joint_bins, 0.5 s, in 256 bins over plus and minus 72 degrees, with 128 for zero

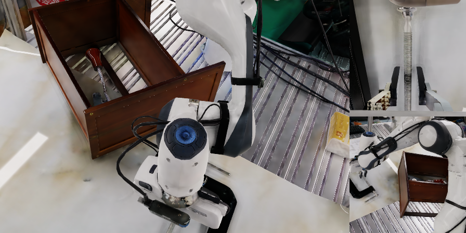R joints -9 38 21 -111 -16 147 61, 606 143 25, 1 9 -100, 9 -99 -9, 22. Camera 886 203 776, -57 -22 -79, -49 86 11

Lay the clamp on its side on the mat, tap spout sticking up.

127 126 129 127 129 126 127 70
